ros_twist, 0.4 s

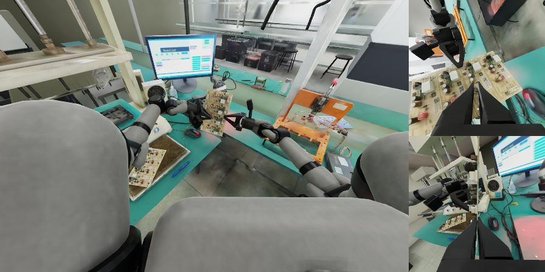R 580 -45 191, 37 93 5, 88 -33 -35, 2. L 585 38 188, 16 -82 -55, -12 53 -84, 8. Base. Camera 63 59 590, 70 1 -72, 1 -100 0

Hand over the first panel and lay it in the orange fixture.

right_twist: {linear: {x: 0.003, y: -0.001, z: 0.001}, angular: {x: 0.00, y: 0.00, z: 0.00}}
right_gripper: {position: 0.000}
left_twist: {linear: {x: -0.001, y: 0.003, z: 0.008}, angular: {x: -0.01, y: 0.00, z: 0.01}}
left_gripper: {position: 0.023}
cmd_vel: {linear: {x: 0.000, y: 0.000}, angular: {z: 0.000}}
